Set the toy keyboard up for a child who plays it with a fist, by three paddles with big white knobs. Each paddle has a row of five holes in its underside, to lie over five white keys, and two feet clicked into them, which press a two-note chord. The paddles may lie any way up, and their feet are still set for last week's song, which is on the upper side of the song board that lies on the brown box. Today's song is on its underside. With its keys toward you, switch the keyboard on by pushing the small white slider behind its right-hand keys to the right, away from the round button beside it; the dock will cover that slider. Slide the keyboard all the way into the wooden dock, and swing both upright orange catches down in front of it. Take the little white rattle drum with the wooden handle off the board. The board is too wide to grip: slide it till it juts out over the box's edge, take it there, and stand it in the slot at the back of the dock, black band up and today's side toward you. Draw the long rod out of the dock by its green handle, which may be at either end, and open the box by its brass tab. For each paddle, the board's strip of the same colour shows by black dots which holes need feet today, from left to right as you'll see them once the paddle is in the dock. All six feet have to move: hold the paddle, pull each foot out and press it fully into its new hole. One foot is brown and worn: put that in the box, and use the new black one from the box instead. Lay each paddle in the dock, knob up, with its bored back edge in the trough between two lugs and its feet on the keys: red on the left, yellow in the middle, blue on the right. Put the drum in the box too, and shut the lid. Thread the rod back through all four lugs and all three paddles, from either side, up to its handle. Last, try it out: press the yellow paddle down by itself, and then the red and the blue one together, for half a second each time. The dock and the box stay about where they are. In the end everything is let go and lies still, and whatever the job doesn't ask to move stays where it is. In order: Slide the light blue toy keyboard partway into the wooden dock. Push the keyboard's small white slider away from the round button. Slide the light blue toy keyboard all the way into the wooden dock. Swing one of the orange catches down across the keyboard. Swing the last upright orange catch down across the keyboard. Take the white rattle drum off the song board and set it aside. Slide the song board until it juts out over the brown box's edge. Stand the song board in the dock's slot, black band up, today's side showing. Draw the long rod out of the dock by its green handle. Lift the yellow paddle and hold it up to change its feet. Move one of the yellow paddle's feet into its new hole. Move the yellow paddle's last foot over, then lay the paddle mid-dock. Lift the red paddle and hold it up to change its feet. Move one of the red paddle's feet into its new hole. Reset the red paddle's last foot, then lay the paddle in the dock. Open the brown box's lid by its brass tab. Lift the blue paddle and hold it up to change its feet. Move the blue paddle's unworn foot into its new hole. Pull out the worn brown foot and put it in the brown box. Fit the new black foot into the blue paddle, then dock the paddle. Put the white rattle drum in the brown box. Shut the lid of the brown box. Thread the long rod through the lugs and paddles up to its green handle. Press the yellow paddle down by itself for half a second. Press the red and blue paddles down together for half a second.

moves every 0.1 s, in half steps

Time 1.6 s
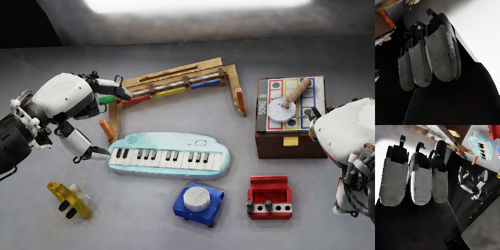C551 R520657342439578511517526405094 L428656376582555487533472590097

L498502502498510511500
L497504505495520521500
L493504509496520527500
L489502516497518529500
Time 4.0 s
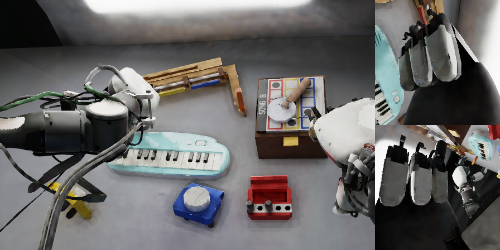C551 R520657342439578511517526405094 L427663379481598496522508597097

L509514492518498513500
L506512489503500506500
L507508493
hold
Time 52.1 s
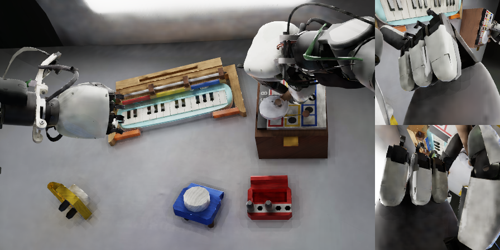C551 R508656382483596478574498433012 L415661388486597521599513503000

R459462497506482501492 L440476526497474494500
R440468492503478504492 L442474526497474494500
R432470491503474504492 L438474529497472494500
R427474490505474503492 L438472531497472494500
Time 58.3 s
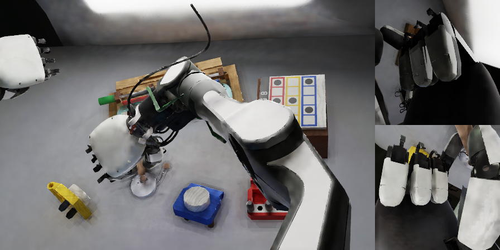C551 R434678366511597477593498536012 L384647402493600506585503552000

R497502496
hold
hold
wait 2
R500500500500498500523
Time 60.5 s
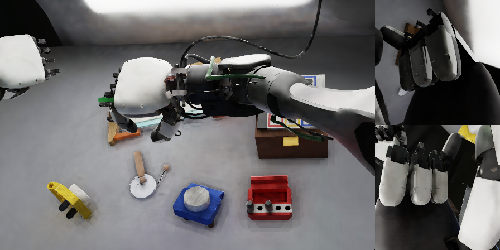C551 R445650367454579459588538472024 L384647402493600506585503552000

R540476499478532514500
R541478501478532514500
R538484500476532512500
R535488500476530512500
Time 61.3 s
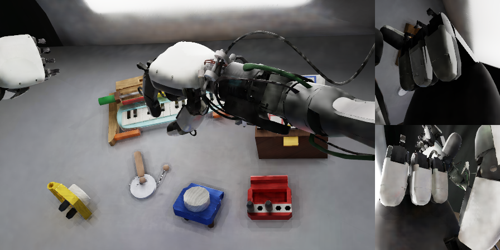C551 R456645367424553462560534427024 L384647402493600506585503552000

R534496498471528511500
R534496498471528511500
R535498500473528509500
R534498498471528509500
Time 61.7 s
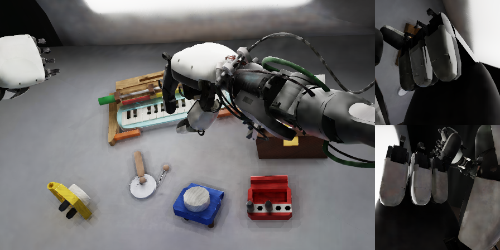C551 R462644366414540469542522412024 L384647402493600506585503552000

R532500499475524508500 L530502495500510500540
R528500499481518507500 L559504490502520502540
R526500500483516505500 L581506484502526502531
R520500501486512502500 L568508484500520500519
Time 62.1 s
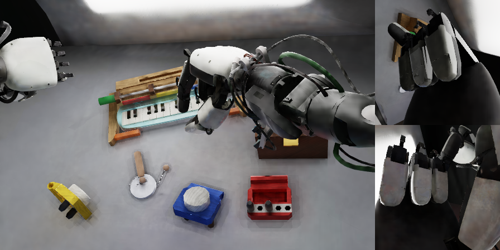C551 R466644366409532475530510405024 L393648400492599508591503542027

R522500500487512504500 L567506489502518500512
R525496502485514505500 L571504490504520501508
R529496503483516505500 L579502487504524501506
R525498502487512504500 L563502487502518502505
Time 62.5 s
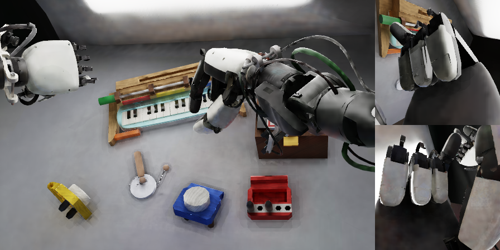C551 R470645366406527480521500402024 L405648398492599512595504530032

R529494505486514502500 L565504487500520502505
R538494506484516503500 L571502488502524502505
R546494508480518503500 L581502488504526501505
R536496508488512500500 L557502490502516502500
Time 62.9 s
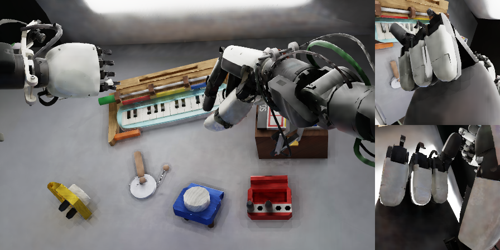C551 R475644366404522485513490401024 L415649397492599515598506518033

R538496508488512500500 L558502492502516502500
R544494507484516501500 L570502492505522503500
R554496509482516499500 L576502491505524503500
R554494509482518501500 L585504488502526502500
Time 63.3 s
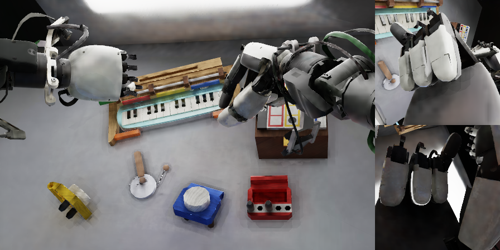C551 R483644366402519493502476403024 L429649395492598518600508503033

R554498507484518499500 L585504486502528502500
R554498505482518499500 L585504488505526503500
R538496506488512500500 L557504490502516502500
R535496504489514504500 L559502490502518502500
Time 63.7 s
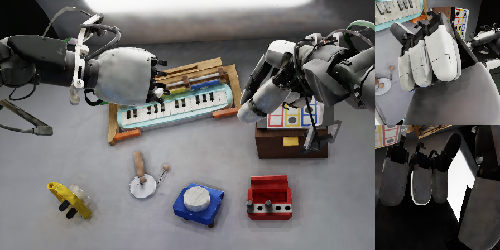C551 R490644367402520500494467406024 L441650393493597521599509490033

R539498502483518505500 L567502491503522504500
R549500500480520503500 L576502491505524503500
R537498502490512500500 L559502490502518500500
R533498503490514502500 L561504488500518502500
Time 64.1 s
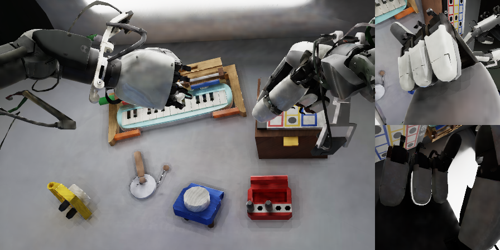C551 R497644366402517509485456412024 L453650391494597525596512475033

R535498502487518504500 L567504489503522504500
R542502499482518503500 L578502491507524503500
R535500502490512502500 L559502488502518500500
R531498503491514506500 L560502486500518502500
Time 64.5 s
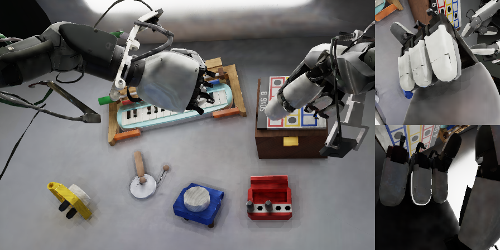C551 R502645365403516516478447418024 L464650389496596528592514464033

R531498503485518509500 L567504489503522504500
R535502500483520509500 L578502493505524503500
R529502501489514504500 L561502488502516502500
R522502500489512506500 L562502485502518502500
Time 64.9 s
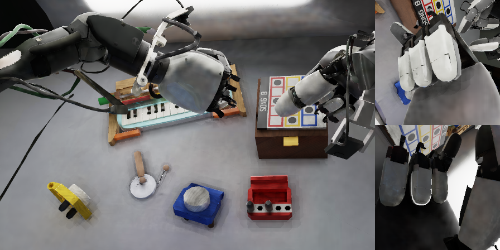C551 R506644366404511525473438426024 L476651387498595530586517452033

R518502501486514511500 L569504486503522504500
R521504503484516513500 L578504491503524504500
R516504501489510506500 L561502490502516502500
R523506502486514511500 L533502488500508500500
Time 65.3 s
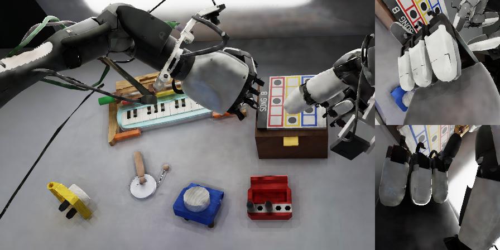C551 R509645365406507533472429435024 L487651386500595533579520442033

R527506502481520519500 L511502494
R535508502477526522500
R537510504475526522500 L497500505
R537512502475524522500
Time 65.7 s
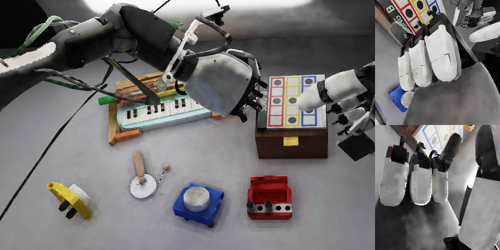C551 R515646365412499547475416451024 L487651386500595532579520442033

R535516502476526524500
R537520504473524521500
R541524503471522519500
R541530503470522517500
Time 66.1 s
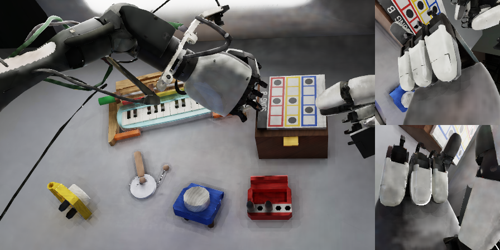C551 R522649365421496561482406472024 L487651386500595533579520442033

R541534503470524517500
R537540502473522519500
R533540501478520516500
R525534502484516511500
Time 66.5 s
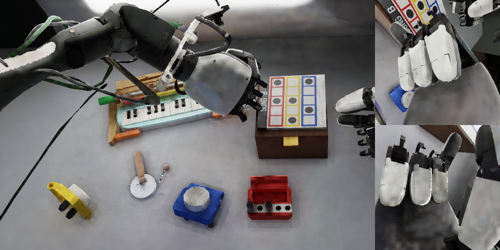C551 R529656365431499572491401490024 L487651386500595533579520442033

R518526501488512510500
R516522501491510510500
R514522502493508507500
R512518500495508505500
